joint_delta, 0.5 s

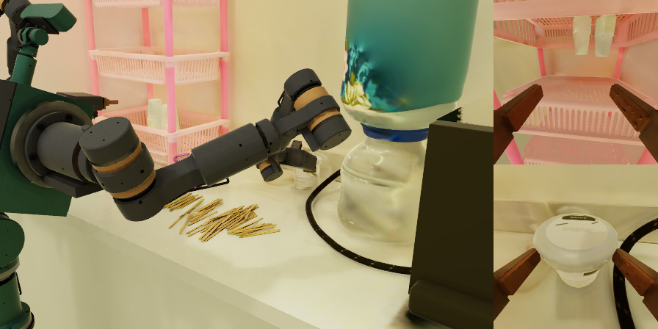R joints -132 -57 -57 104 3 -43 -50, 699 -309 86, 91 11 -40, 13 -99 0, 70. L joints 107 -118 -61 -135 15 79 -42, 479 320 235, 99 -10 -10, 10 100 0, 65. Camera -438 -1005 507, 74 59 -31, 62 -78 0

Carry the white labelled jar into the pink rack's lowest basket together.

R497489518561459484499459 L299458255542491251513495
